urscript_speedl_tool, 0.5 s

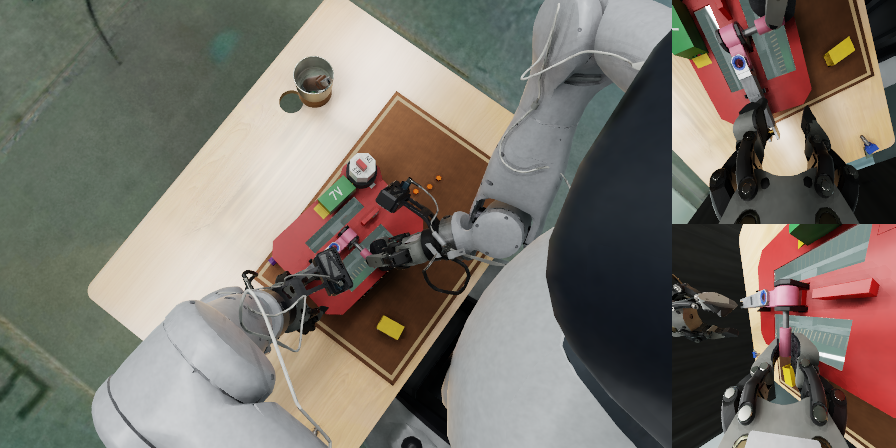R 66 1021 116, -81 57 -14, 45 76 47, 15. L -37 984 48, 42 88 23, 45 2 -89, 42. Camera 1109, 0 98 17, 100 0 0

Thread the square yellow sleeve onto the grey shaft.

speedl(in_tool([0.000, 0.000, 0.000, 0.00, 0.00, 0.00]), a=5) # right
rq_move(255) # right
speedl(in_tool([0.039, 0.065, 0.062, -0.35, -0.01, 0.65]), a=5) # left
rq_move(167) # left
